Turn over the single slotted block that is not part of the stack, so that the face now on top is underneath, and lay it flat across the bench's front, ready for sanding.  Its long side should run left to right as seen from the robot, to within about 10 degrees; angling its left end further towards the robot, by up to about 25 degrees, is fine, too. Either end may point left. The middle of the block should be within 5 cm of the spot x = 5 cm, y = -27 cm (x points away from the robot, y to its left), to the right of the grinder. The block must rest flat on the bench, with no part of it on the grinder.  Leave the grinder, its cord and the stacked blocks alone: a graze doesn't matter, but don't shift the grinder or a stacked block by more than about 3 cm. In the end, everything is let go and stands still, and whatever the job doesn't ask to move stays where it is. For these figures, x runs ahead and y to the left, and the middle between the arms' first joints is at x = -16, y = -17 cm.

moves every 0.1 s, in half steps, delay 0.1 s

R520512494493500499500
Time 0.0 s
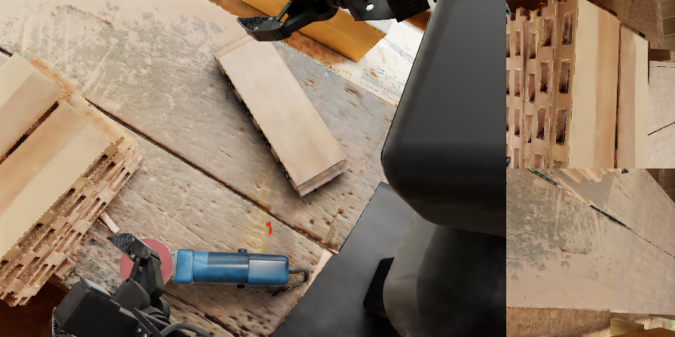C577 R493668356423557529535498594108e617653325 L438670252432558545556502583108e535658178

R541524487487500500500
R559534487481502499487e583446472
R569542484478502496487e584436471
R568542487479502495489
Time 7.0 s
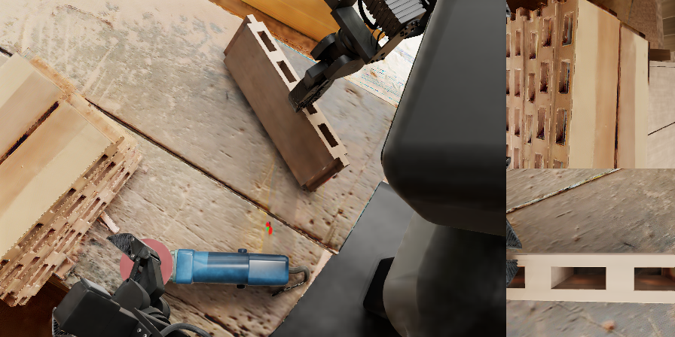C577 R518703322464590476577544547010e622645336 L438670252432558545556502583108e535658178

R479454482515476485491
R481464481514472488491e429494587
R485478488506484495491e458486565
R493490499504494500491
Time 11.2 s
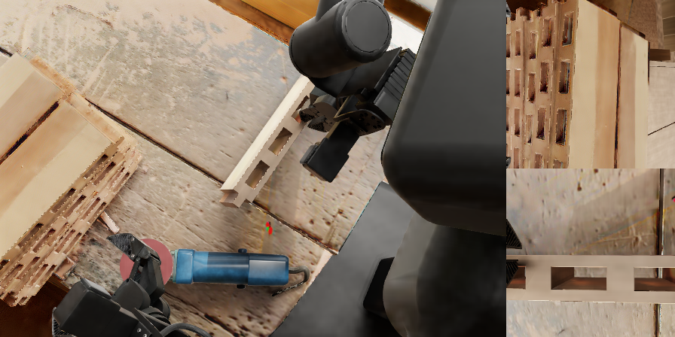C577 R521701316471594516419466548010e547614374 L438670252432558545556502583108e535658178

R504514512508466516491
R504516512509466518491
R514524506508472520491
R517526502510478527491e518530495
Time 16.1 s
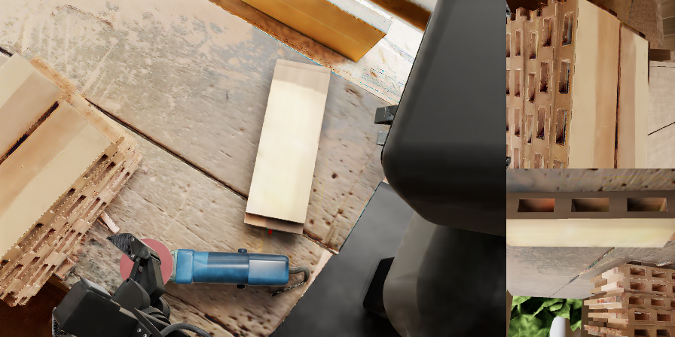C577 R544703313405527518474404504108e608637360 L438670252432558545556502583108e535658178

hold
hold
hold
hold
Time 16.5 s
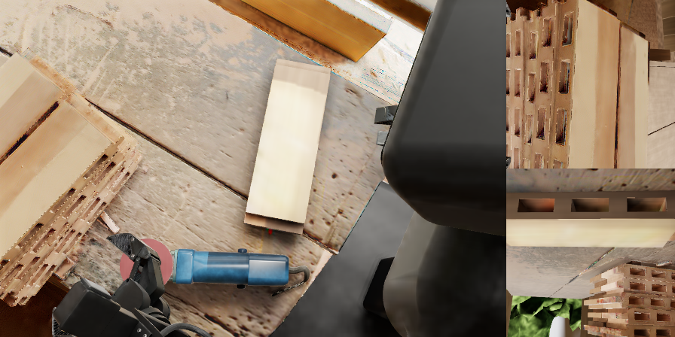C577 R544703313405527518474404504108e608637360 L438670252432558545556502583108e535658178

hold
hold
hold
hold
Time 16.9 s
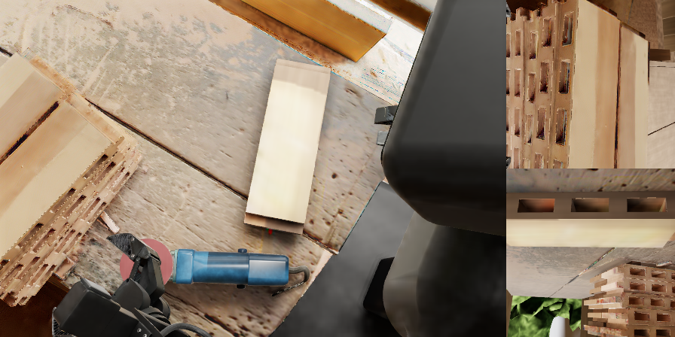C577 R544703313405527518474404504108e608637360 L438670252432558545556502583108e535658178

hold
hold
hold
hold
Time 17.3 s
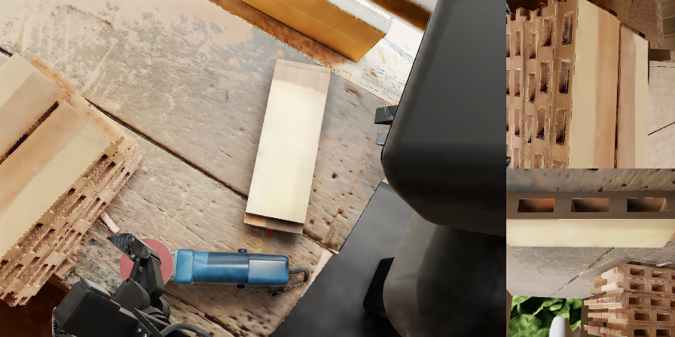C577 R544703313405527518474404504108e608637360 L438670252432558545556502583108e535658178

done
